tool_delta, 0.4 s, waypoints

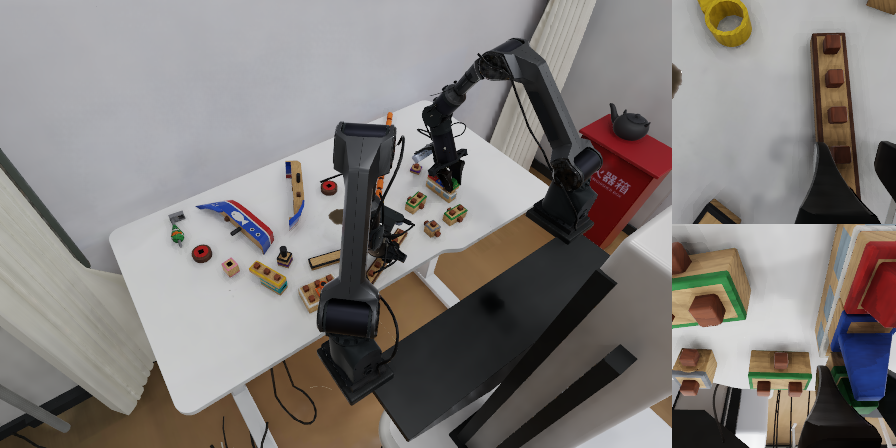R 338 871 882, 31 87 -38, 77 0 63, 31. L 121 881 651, 28 86 42, 83 0 -55, 37. Camera 932, 0 77 64, 100 0 0

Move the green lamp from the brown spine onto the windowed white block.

R503500504500500500469 L500500500500500500499
